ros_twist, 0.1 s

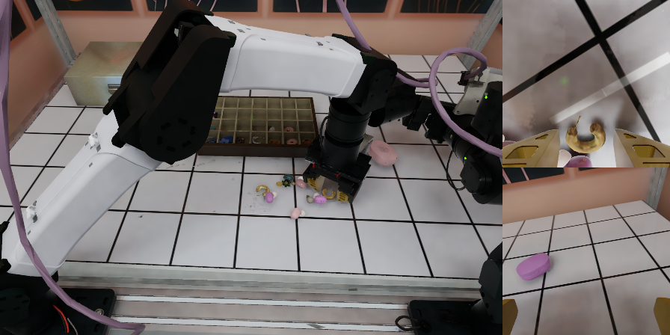R 362 -337 101, 97 -11 -23, -13 -98 -11, 93. L 228 -123 15, 1 -2 -100, -52 -85 1, 31. Camera -151 4 468, 69 3 -72, 3 -100 -1

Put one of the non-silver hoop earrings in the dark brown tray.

right_twist: {linear: {x: 0.000, y: 0.000, z: 0.000}, angular: {x: 0.00, y: 0.00, z: 0.00}}
right_gripper: {position: 0.093}
left_twist: {linear: {x: 0.000, y: 0.000, z: 0.000}, angular: {x: 0.00, y: 0.00, z: 0.00}}
left_gripper: {position: 0.026}
